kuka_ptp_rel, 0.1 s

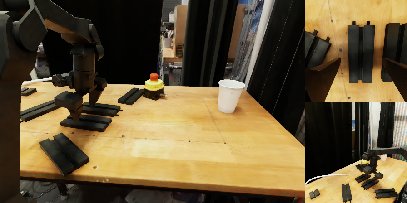R joints 11 116 99 -71 -10 -78, 380 106 50, 0 17 -98, 100 0 0, 86. Camera -53 -216 325, 88 20 -43, 22 -97 1

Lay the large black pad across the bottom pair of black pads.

PTP_REL {A1 0.18, A2 -0.58, A3 -0.44, A4 -0.26, A5 0.22, A6 1.05}
GRIP(85.6)
